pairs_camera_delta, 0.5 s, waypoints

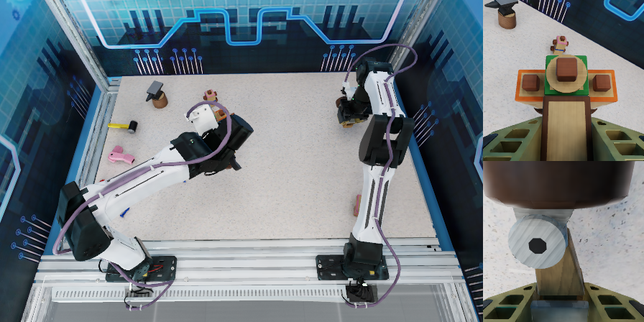R 377 -141 1074, -3 45 89, 100 -6 7, 31. L -71 -87 827, -9 -45 89, 88 -46 -14, 31. Camera 933, -2 -49 -87

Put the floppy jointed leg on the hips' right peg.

R: position x=-83 y=+0 z=-35 rotation rx=-2.3 ry=-6.2 rz=+14.6 grip=-14 | L: rotation rx=-0.1 ry=-0.1 rz=+0.0 grip=-13
